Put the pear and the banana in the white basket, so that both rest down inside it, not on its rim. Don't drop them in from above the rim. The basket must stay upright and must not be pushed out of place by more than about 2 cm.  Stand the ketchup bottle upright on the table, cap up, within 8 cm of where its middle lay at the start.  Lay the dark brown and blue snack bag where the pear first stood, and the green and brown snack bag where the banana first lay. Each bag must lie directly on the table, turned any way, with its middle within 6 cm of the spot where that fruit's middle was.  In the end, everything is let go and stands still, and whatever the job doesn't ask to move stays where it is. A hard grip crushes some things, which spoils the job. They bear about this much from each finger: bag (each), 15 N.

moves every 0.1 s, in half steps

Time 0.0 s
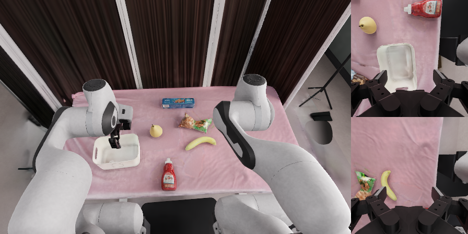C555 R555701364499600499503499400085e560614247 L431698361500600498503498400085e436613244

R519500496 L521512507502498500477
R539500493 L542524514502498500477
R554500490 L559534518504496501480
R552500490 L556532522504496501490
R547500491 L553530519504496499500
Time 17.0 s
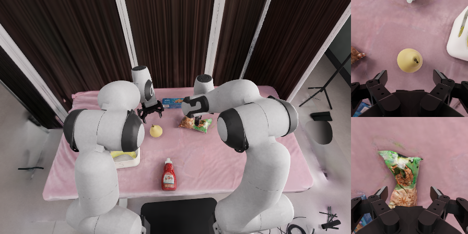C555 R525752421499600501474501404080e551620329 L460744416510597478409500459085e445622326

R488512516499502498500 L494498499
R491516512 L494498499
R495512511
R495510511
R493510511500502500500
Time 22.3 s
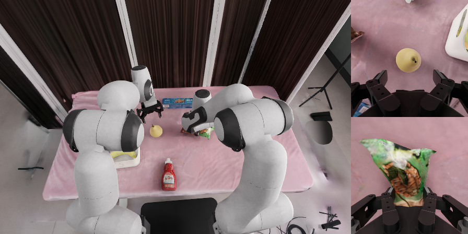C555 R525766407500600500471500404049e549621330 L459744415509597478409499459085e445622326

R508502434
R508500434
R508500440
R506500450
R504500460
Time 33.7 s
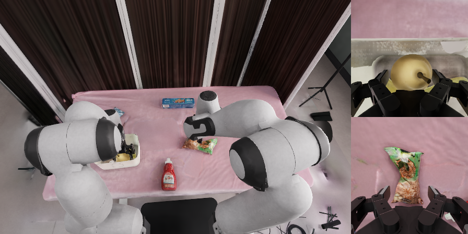C555 R527745388500600501471501404072e553608301 L419766366502597476401499489080e432612310

hold
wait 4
R489502493495508495507 L500470500
R477504486490518491507 L500440500
R480504491493512494500 L498448500
R483504496493510494500 L497452495
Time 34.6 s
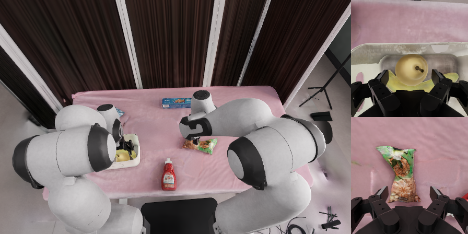C555 R523745386504600496462497407078e552608303 L419757366503597476401500489080e431609301

R486506490492516492500 L499452496
R472506487488518489500 L500426500
R479504495493512494500 L499446498
R480506489490516491500 L490470506500490502500
R471508483484526488500 L487476519501478504500
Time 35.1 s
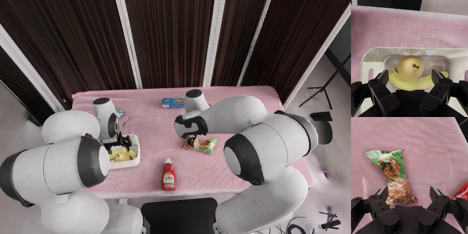C555 R518747382509599485447492415078e550610307 L419745368503597476401499483080e430607292

R452508476481530485500 L483472535503470505505
R451508482483530486500 L481484535501466504505
R462508478483530486500 L479500536499464504500
R460508480482530488500 L480500540499464504500
R456508479482530488500 L482494541501464504500
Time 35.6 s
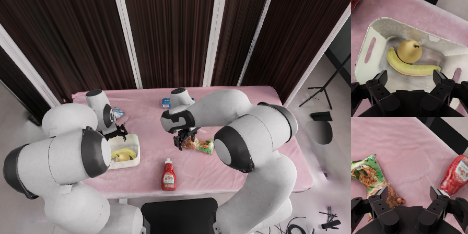C555 R506749375514593466424488436078e544614316 L413741378507597479413496452085e429608298

R458508479483530486500 L481494537501464504500
R460508478481528485500 L479498536501466506500
R458508479483528486500 L480498540501466506500
R458506479483530486500 L482496541501464504500
R458506479483530486500 L480498538501464504500
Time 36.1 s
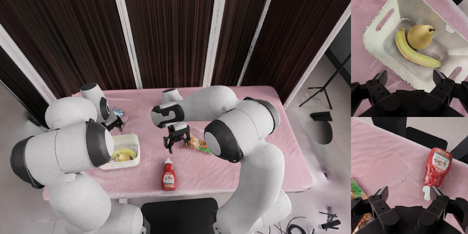C555 R495751368513584448408491462078e539620325 L408740388509598483434493425085e429610304

R456506479481530487500 L479500536501464504500
R457508481482528488500 L483502537501466504500
R476506490490516491500 L490500522501480502500
R480504489492514492500 L489502518499482504500
R479502487492518492500 L489502520501478504500
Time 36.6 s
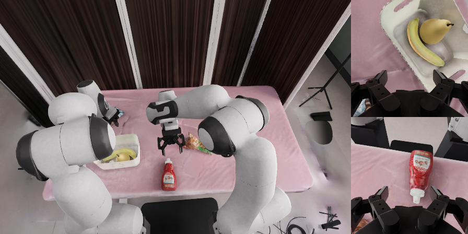C555 R487752364508577436402495482078e536624331 L404741395510598486455492411085e429612309

R476506488490516491500 L486502525501480504500
R485508494493510494500 L492502515500488502500
R489502495495506495500 L493500511500490502500
R492500498497506495500e481504495 L493500513501486502500
R491502496495506495500e477506494 L490502514501486502500
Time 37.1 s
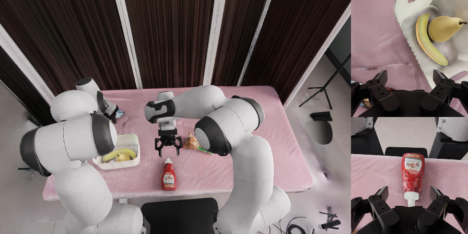C555 R483753361505573432400499491078e534627332 L402741399510599487467491406085e429613312

R491504496497506497500 L493504513500488502500
R493504496497506497500 L493504513500488502500
R496502499497506497500 L493502513501488502500
L496500507502494500500
Re488504499
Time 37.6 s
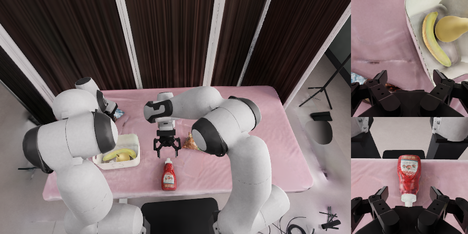C555 R482753360503571430400500495078e532627332 L401742401510599489475492403085e429614314

Re488502497
hold
hold
R503502503
hold
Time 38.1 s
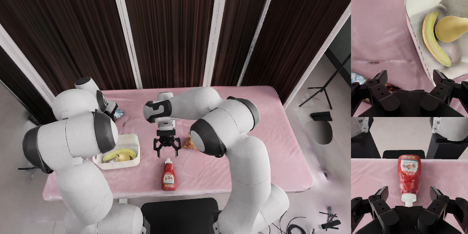C555 R482753361503571430400500495078e531628332 L401742401510599489475492403085e429614314

hold
hold
hold
hold
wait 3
R501520486500502498500 L490504514499484504500
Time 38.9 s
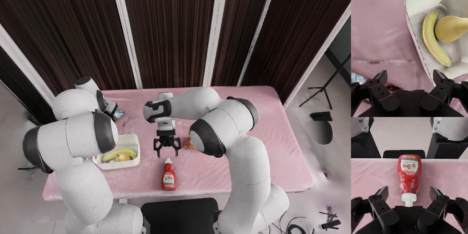C555 R482754360504571429400501495078e530628332 L401742402510599489478492403085e429615315

R503542472 L483506529499468506500
R502560466 L478510540499464506500
R499560469 L482512539501464504500
R499548479e475516502 L483512537501466504500
R499542479e474514498 L483514537501466504500
